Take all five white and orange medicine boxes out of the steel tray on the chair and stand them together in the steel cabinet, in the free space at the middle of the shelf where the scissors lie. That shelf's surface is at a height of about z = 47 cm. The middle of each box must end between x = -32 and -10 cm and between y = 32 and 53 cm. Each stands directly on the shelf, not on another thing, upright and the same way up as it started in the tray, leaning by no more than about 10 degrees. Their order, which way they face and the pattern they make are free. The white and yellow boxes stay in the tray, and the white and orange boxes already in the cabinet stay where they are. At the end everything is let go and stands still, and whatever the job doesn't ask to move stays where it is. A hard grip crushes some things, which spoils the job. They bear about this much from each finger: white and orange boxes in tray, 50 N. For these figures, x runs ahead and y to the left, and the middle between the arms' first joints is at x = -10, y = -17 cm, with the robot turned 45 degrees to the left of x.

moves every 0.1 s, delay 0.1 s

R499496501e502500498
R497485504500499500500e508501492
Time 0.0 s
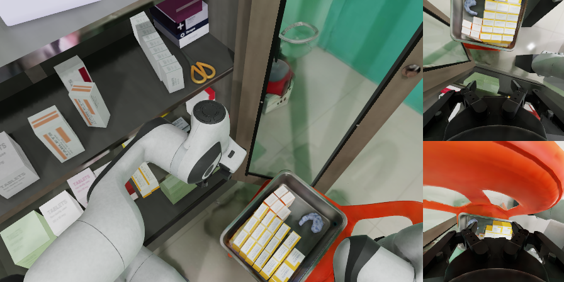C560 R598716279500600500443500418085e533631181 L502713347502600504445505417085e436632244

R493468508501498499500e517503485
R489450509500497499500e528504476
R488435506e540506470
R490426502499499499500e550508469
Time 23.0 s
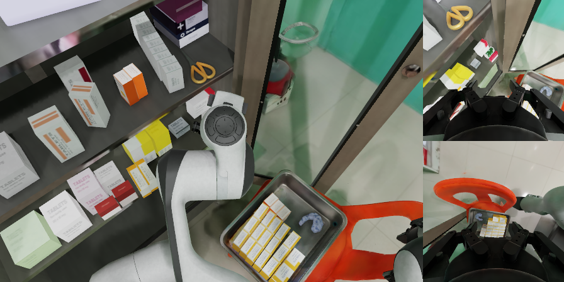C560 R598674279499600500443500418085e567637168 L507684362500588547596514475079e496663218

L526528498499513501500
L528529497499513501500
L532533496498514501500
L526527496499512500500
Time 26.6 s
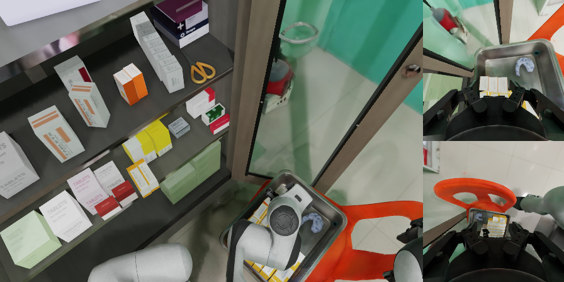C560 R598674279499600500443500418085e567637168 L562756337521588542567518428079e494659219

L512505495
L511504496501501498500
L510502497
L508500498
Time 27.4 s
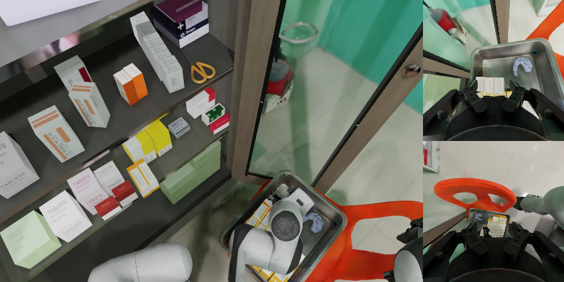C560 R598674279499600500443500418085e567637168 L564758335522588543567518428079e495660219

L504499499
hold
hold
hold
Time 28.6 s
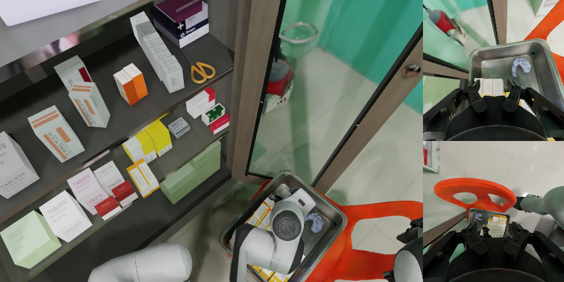C560 R598674279499600500443500418085e567637168 L565758335523588542566518427063e496660220

L500508501499502500468
L501507501499501500476
L502507501500501499485
L502507501500501499493
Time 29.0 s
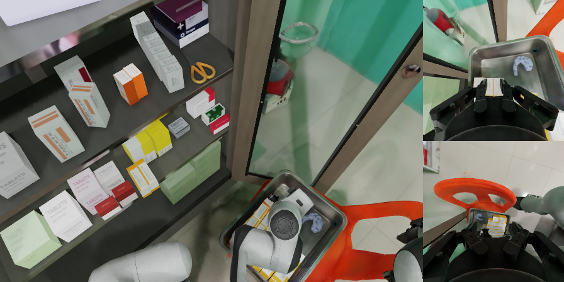C560 R598674279499600500443500418085e567637168 L564761336523588542565518426029e497659221

L502508500
L502509499
L502509499
L502509499
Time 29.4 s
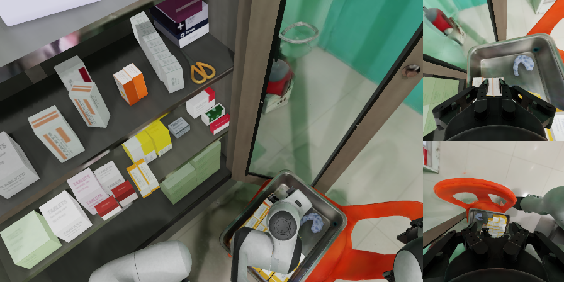C560 R598674279499600500443500418085e567637168 L564763336524588542565518426026e498660222

L500500500
L500500500500500500500
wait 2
L499501497
L499502494498500501500
L503503490
L505503487
L507503486497500500500
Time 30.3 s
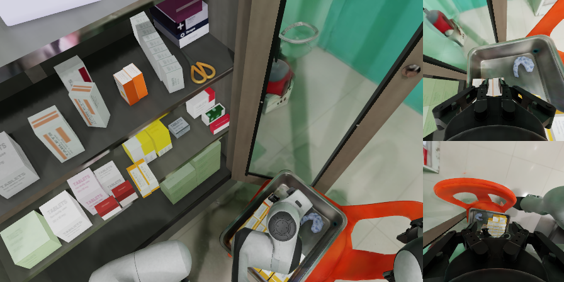C560 R598674279499600500443500418085e567637168 L565763336525587543565518426026e499660222

L507503485497499500500
L507504485496499499500
L506504485496499499500
L504504487492499496500
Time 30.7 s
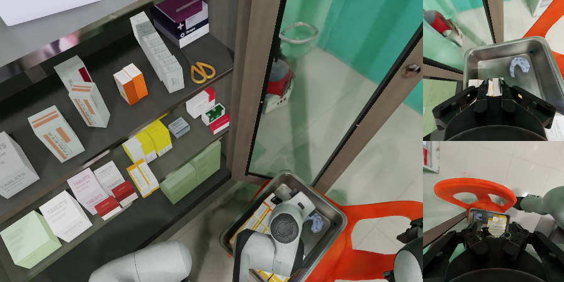C560 R598674279499600500443500418085e567637168 L567763334526587542564517425026e498659222

L502505489487499492500
L500504492483499488500
L498502495481500487500
L497501497480501487500
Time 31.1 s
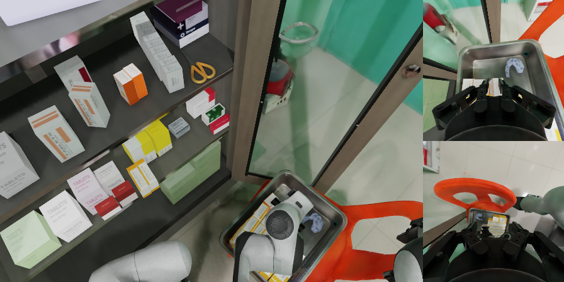C560 R598674279499600500443500418085e567637168 L569763332532588535566505425026e498656225

L497500497481501487500
L498499496486501490500
L499499495490501494500
L500499493494502496500
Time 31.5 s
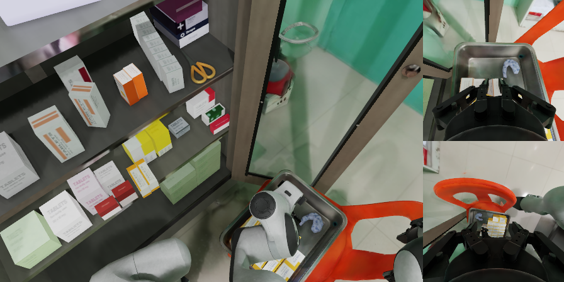C560 R598674279499600500443500418085e567637168 L568763333541588522566487426026e498648234

L501500493496502498500
L500500494497502499500
L499500496
L498499497
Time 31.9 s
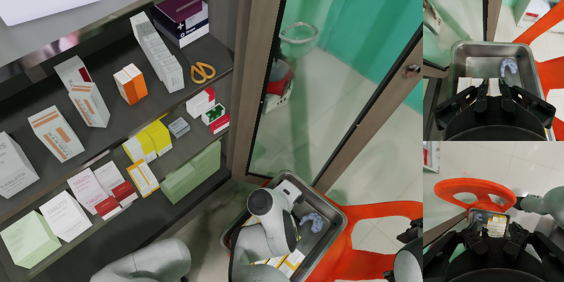C560 R598674279499600500443500418085e567637168 L568763332543588519565484426026e497646236

L498499498
L499499499
L499499498
hold
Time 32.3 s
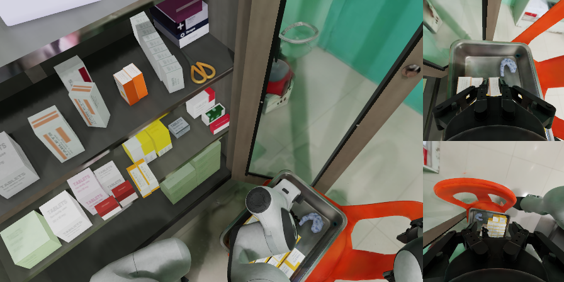C560 R598674279499600500443500418085e567637168 L568763331544588517565482426026e497646236

hold
hold
hold
L502502500503499502518
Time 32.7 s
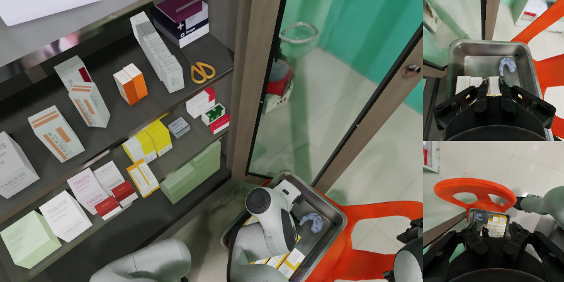C560 R598674279499600500443500418085e567637168 L568763331544588517564482425026e497646236

L505503498505499503518
L507504496507499505516
L509505496509499507507
L510509497511498509500
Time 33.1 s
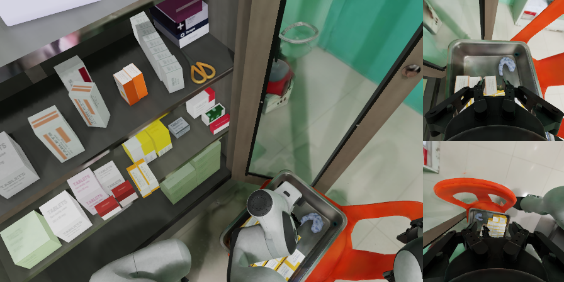C560 R598674279499600500443500418085e567637168 L569764329542589519564486424044e497647234

L509511499511498509500
L507512501511498508500
L504513504511498508500
L503512506511497508500
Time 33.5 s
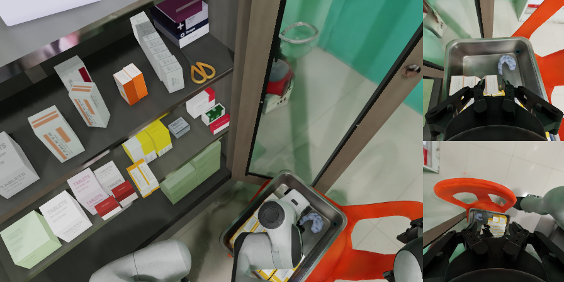C560 R598674279499600500443500418085e567637168 L570766327537590524564494423044e498651230

L503512506510497507500
L504512506510498507500
L504510506508498505500
L504507506506498504500
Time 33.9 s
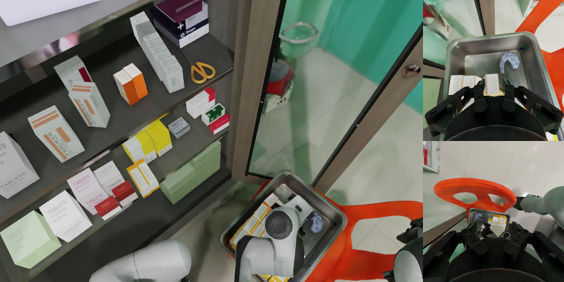C560 R598674279499600500443500418085e567637168 L570769327532590531564504423044e499656226

L504505507505498502500
L504503507504498501500
L504503506503498501500
L504503505503498501500
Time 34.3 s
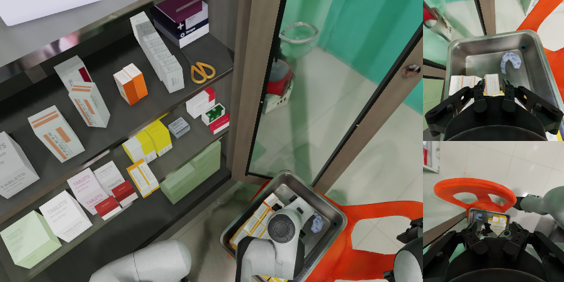C560 R598674279499600500443500418085e567637168 L570769328530590533564507423044e500658224

L504503504502498501500
L503503504
L501502503
L500501502
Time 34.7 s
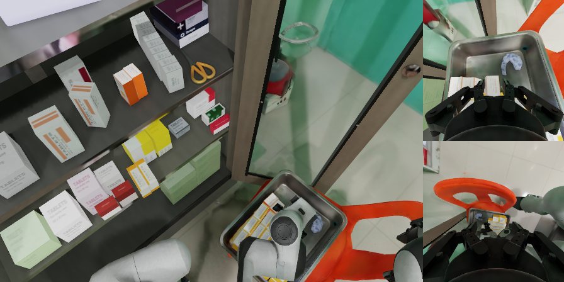C560 R598674279499600500443500418085e567637168 L571770329529589535565509425044e501659224

hold
hold
hold
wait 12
L500499499500500500460
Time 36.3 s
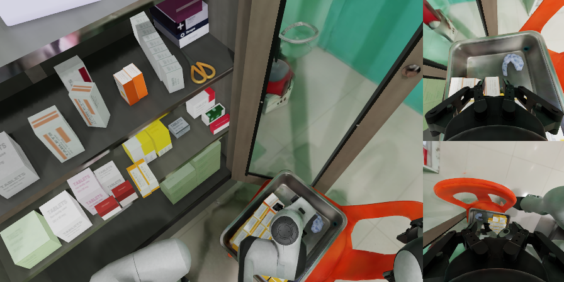C560 R598674279499600500443500418085e567637168 L571770329528589536566509425044e501660224

L500499499500500500460
L500498499500500500460
L500498499500500500468
L500499498499500500474
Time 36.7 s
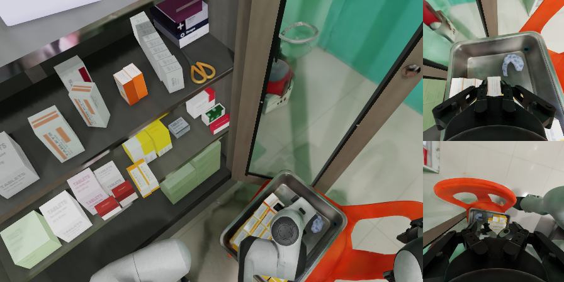C560 R598674279499600500443500418085e567637168 L571770329528589536565510425026e501660224

L499499499499500500474
L500484501498500499474
L501469502497500499490
L503447503495500499490
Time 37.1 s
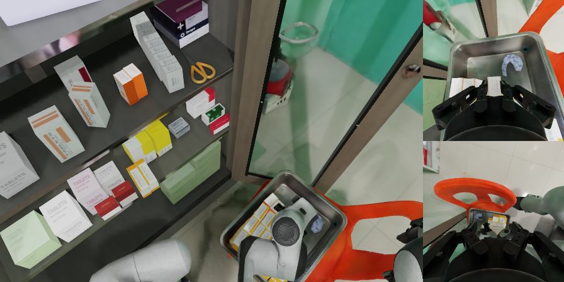C560 R598674279499600500443500418085e567637168 L572767329528589536565510425026e499658224

L503433502493500498490
L501426502492499498490
L499425502492499498490
L488428505493495498490
